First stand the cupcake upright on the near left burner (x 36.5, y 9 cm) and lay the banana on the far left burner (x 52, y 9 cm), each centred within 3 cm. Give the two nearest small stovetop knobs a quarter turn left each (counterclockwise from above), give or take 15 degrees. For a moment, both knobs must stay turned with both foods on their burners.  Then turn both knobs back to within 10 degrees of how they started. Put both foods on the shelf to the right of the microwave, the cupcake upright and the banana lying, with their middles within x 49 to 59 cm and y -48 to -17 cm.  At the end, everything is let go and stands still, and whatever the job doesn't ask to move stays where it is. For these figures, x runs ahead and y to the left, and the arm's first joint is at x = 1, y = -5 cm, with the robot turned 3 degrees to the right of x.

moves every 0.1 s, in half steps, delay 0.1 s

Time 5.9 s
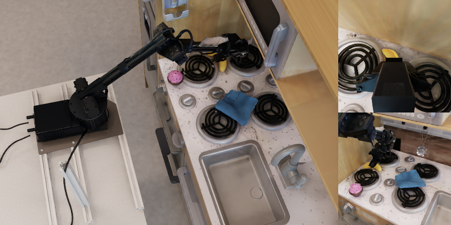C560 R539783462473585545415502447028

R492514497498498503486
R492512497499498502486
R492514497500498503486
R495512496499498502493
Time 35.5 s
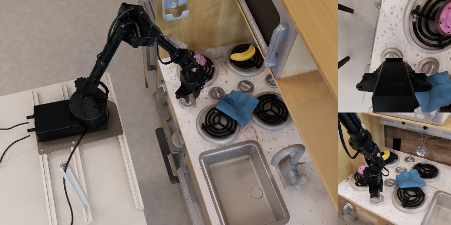C560 R514781421502600500415502448021

R492522504499500502493
R495512506500500500493
R495508506502498501489
R498508506500498500490
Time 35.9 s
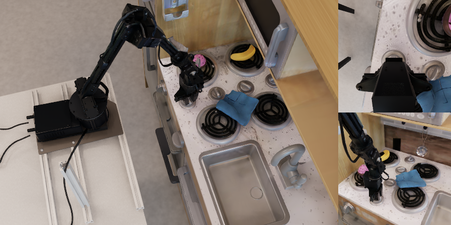C560 R513784421501600500415501448013

R497508508500500500492
R497508508500498500495
R498508506500498500495
R497508508500544500490
R498508509502590501490
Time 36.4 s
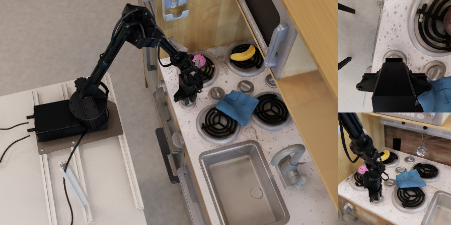C560 R513784421501600500411501454010

R498508509502598501490
R495510506500600500490
R498510506500602500490
R499508507500600500490
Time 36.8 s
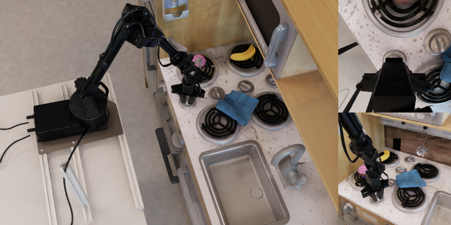C560 R512784421500600499404500528010

R499508507500586500490
R501508506501572498490
R501506506501552498490
R501504506500536500490
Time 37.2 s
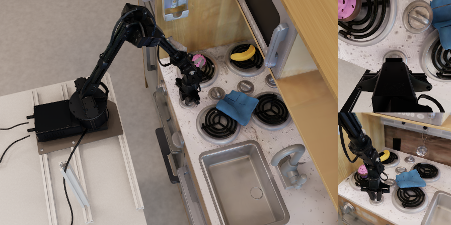C560 R512784422499600499434501575010

R502498504500518500514
R502490504500504500511
R502470504500500500508
R502448504
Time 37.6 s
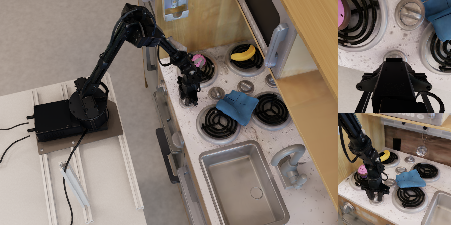C560 R512783422498600498447500585021

R505462507502468497500
R507482508504434495500
R502498504501424498500
R500500503500426500500
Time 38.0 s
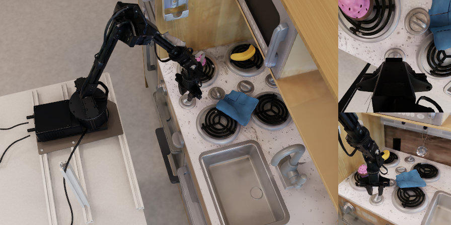C560 R513778422500600499428500570021

R499500504500426500500
R502500504501424498500
R519500508501448498500
R537500511500474500500
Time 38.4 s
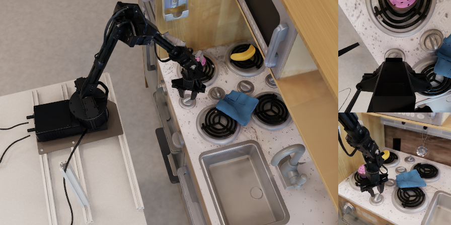C560 R513778422500600499402500519021

R557500514500474500500
R570504517500468500500
R549508508500480500500
R548508507500482500500
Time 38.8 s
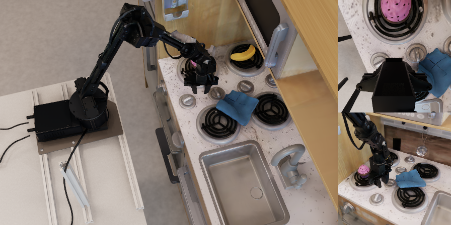C560 R523776425502600500400502495021

R560506511499472502500
R561510512500474500500
R548518507500482500500
R528534504500490500500
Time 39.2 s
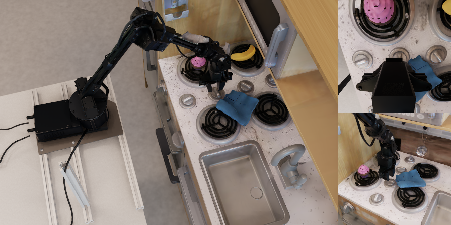C560 R533777428502600500403502478021

R513546500
R504544498
R504532501
R506516502500498500493
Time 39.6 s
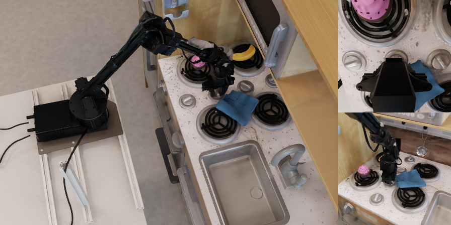C560 R535783427500600499403500475021

R506508502501498498493
R502508501500498500489
R502508501500500500490
R502508501500500500493
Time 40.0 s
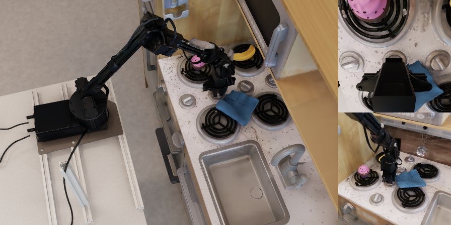C560 R536784428500600500403500474010

R500508500500500500495
R502508501500500500495
R502508501500544500490
R500508500500590500490
R502508501500600500490
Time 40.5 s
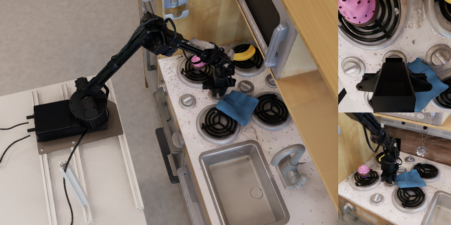C560 R536784428500600500401500488011

R503508500500600500490
R503508500500602500490
R504508501501604498490
R504508501501588498490
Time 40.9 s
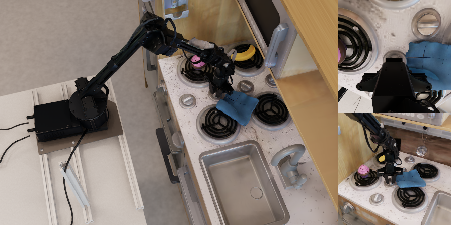C560 R535784429499600499427500568010

R506508499500574500490
R506504499500554500490
R507502498501538498490
R507496498501520498514
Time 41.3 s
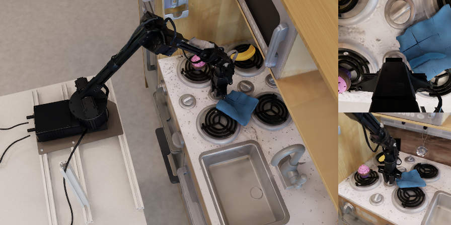C560 R536784429498600499467500595010

R507490498500506500511
R507468498501504498508
R506448499
R506460502
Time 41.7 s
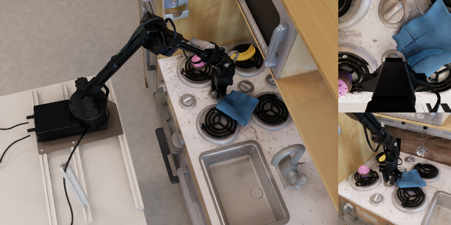C560 R536782428497600499473500596021

R506478502
R503496500
hold
hold
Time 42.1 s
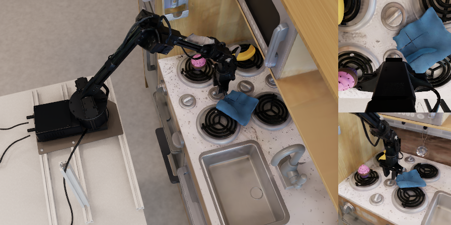C560 R537778429500600500473500596021

R511490511502498491523
R526478523506494482523
R539470538508490473512
R548468553512488466500
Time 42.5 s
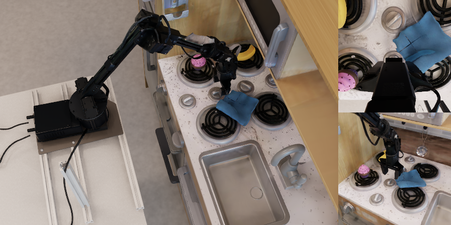C560 R539776429505600501473500596043

R546476564513484464500
R540484575513480464500
R538492578513480464500
R534500580513480467500
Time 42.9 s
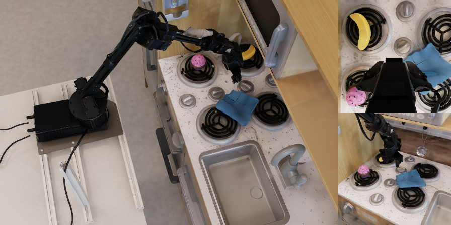C560 R549771439529595512466499594043

R518502555508486481500
R513510551507488485500
R522508556509488479500
R521506554508488481500
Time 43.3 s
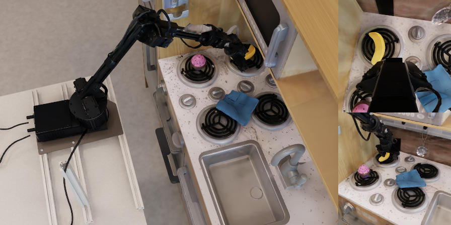C560 R555770449543588520458500591043

R512508550507490485500
R511506544507490485500
R509506537504492488500
R508506532505494491500
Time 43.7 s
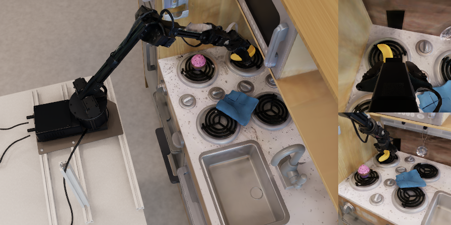C560 R558771456551582526453501588043

R505504529505494491500
R503502525503494492500
R503502525502494494500
R507502526503496492500
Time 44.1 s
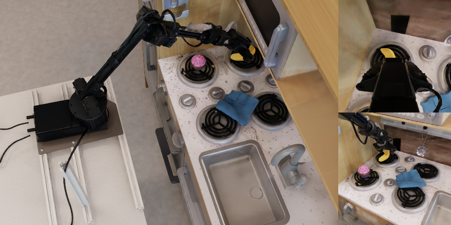C560 R560772459554579529451502587043

R506502525505496491500
R501502521504496495500
R498502516
R497500513
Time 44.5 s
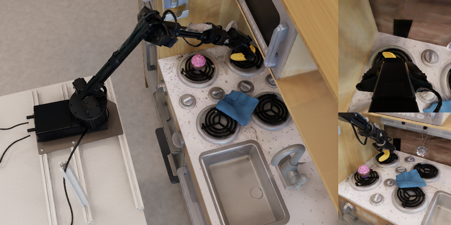C560 R561772461556577531450502587043

R497500510
R497500510
R496500512
R496500512
R499500512
R499500512
R499498512
R497500510
R496502512
R496500512
R497500510
R500516513
R501534511
R503544510
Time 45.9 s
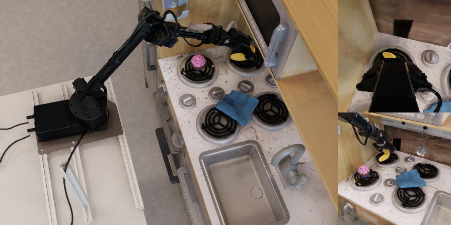C560 R561773461557577531450502587043

R500546510
R501534508
R501524508
R501510508501500498493
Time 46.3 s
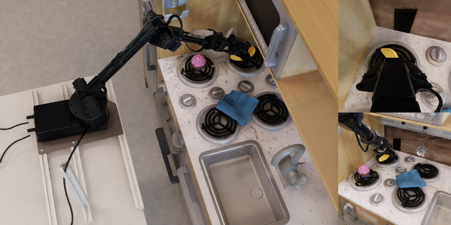C560 R562780461556577531450502587043

R498508509501500498493
R497508508500498500486
R497508508500498500486
R495508506500498500486
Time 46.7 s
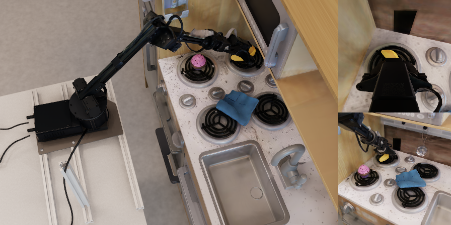C560 R563780462557576531450502587030

R497508508500498500486
R497508508500498500486
R496508505500498500486
R496508505500498500493
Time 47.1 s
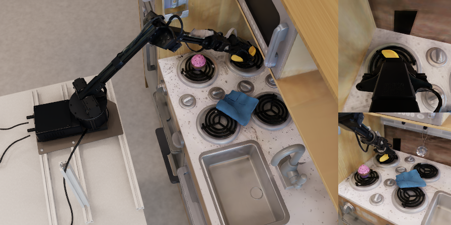C560 R562780462557576531450502587026

R497506508500500500493
R493488505500500500493
R489468501
R490452503
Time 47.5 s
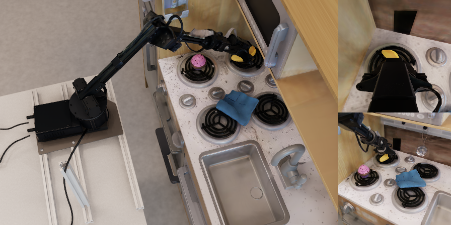C560 R562780462557576531450502587026

R490448503
R495462506
R495484506
R493500505
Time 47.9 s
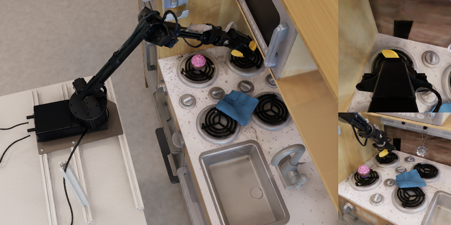C560 R562772461558575531450502587026

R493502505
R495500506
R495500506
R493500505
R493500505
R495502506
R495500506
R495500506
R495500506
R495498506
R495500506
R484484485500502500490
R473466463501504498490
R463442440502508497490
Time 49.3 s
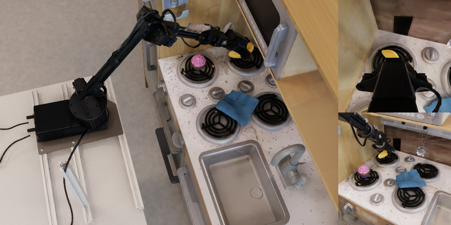C560 R558772459556577530450502587026

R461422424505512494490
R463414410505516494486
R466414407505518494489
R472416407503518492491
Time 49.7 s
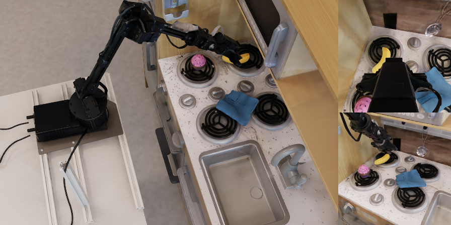C560 R550762447558577527455502589013

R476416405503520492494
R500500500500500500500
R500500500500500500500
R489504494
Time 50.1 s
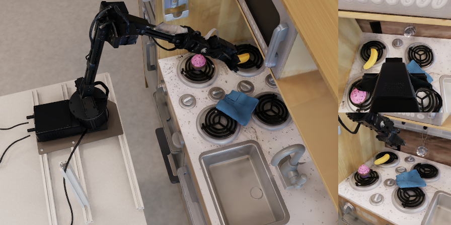C560 R547750434563574523464502593000

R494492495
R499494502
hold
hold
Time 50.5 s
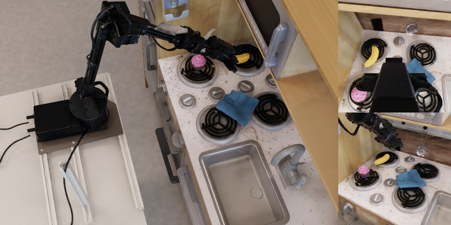C560 R546750434563574523463502593000

R506518525500506503540
R513538545501514506540
R511534547499508507532
R506542561499504507512
R512544565501510506500
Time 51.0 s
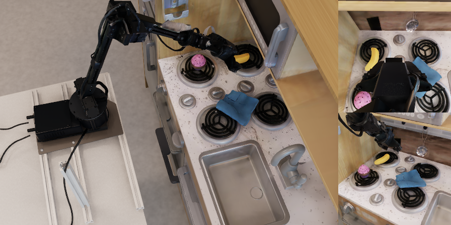C560 R548754437562576518472500596040

R513550571498510506500
R506542558498504506500
R503536551498504503500
R507532546499508502500
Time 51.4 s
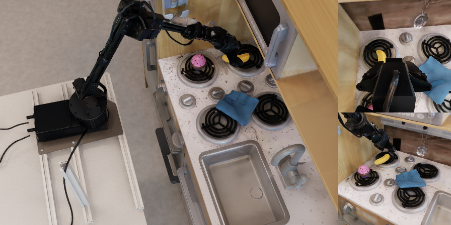C560 R551762446561579513480499598043

R507532546500506503500
R504530541500504503500
R501524534499504502500
R501520528
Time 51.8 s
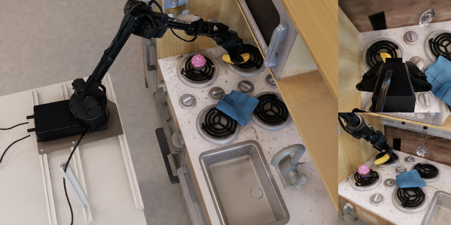C560 R553767453560580508488500599043

R498512522
R500510520502502501500
R501508521
R500512523500504500500
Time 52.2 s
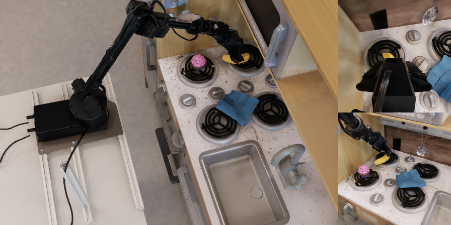C560 R554769455560580506489500599043

R498514522
R499514524502500501500
R498510519
R499504512
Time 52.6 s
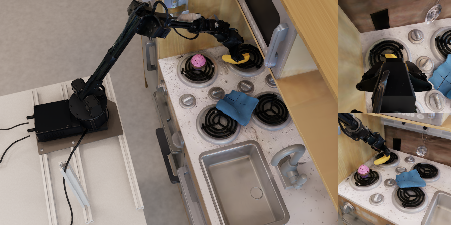C560 R555770457560580505492500600043

R498502509
R498502509
R495502509
R498502509
R498500509
R497502510
R498502509
R498502509
R498502509
R497502508
R498502509
R499518507
R501536506
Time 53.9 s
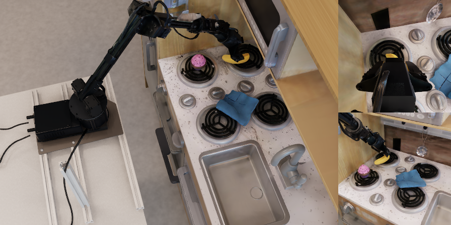C560 R555771458560580505492500600043

R502544501
R503546500
R504534501
R504524501
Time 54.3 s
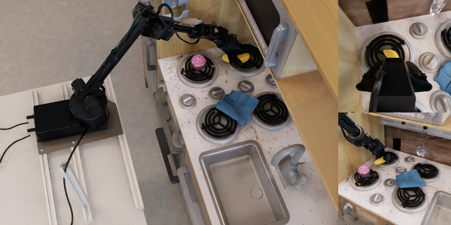C560 R555778457559581504493501600043

R502512504501500498492
R501506506501500498492
R499506504500498500484
R499506504500498500484
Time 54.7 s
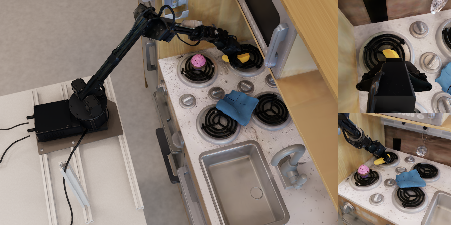C560 R555780457560580503493501600036

R500504503502498501484
R500506503502498501484
R500506503500498500484
R499504504501498498492
